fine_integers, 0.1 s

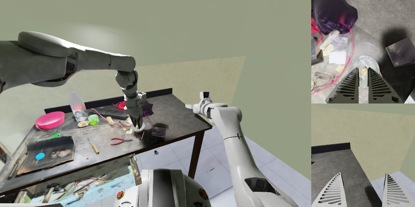R 515 -245 94, 91 -2 -42, -2 -100 1, 119. L 376 143 33, 19 -3 -98, -55 -83 -8, 25. Base. Camera -239 23 527, 88 1 -48, 0 -100 -1
51517,-24463,9359,26275,-107,16889,11902,37567,14273,3307,-29665,9098,-2932,2549,0,0,0

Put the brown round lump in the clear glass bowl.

51524,-24464,9371,26288,-108,16868,11902,37728,14069,3329,-29650,9122,-2974,1917,-19,16,-1
